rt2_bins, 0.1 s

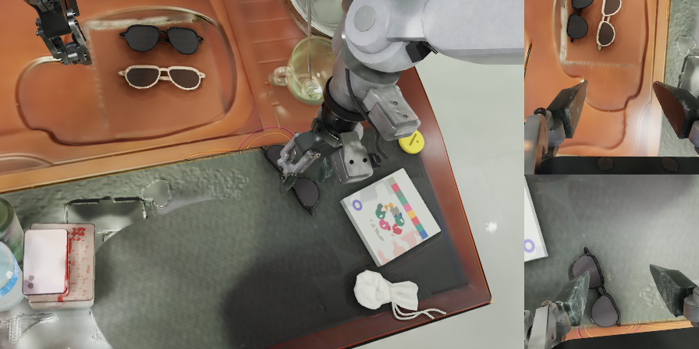R 404 -98 88, -29 4 -96, -28 95 13, 64. L 548 211 220, 14 -29 -95, -97 -21 -8, 64. Camera 154 207 857, 31 -29 -91, -10 -96 27

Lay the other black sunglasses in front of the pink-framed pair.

0 130 128 125 125 125 141 77 120 133 137 124 132 129 69
